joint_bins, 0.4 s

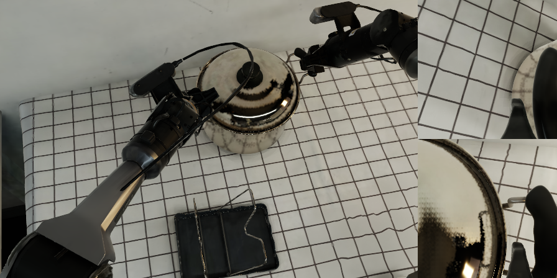R joints -3 111 -89 25 47 -27, 488 -272 160, 46 27 -85, 20 -96 -19, 44. L joints -38 111 -90 22 41 -71, 429 20 161, 56 -15 -81, 22 -92 32, 41. Camera 17 67 835, 44 -10 -89, -22 -98 0

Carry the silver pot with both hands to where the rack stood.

130 134 127 129 122 128 111 130 135 125 129 123 128 107
